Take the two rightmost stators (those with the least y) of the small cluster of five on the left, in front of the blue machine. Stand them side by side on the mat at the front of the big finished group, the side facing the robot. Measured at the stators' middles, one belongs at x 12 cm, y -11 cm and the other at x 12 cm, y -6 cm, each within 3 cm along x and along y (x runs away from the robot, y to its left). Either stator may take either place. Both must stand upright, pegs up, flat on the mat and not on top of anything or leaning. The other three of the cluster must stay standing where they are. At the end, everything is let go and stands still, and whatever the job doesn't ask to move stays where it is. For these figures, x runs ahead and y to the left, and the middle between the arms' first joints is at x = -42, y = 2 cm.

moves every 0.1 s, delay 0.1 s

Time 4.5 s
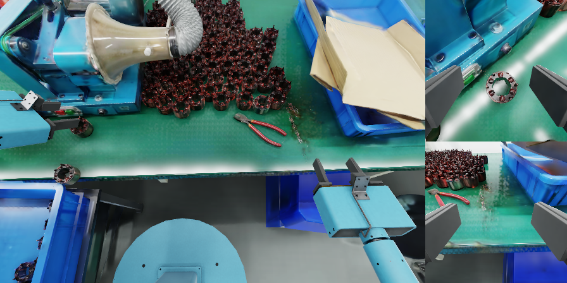C568 R571619287498538592600500503072e578598141 L410619318542576550576500435067e376608222

L500503496e489501498
L499503497
L501503497
L500502497
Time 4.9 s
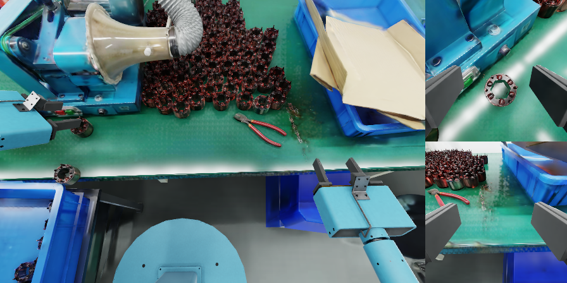C568 R571619287498538592600500503072e578598141 L410620318542576550576500435067e373608221

L500502498
L500501499
hold
L500506498499501501500
L501511498499502501500
L501518498500503500500
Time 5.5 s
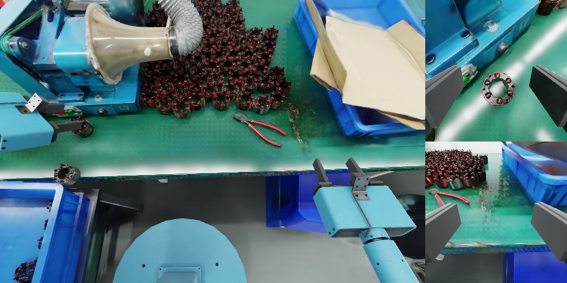C568 R571619287498538592600500503072e578598141 L411622317543577548575500433067e372608220

L501523497500504500500e485503490
L499523498e487503491
L498521499
L500500500500500500500
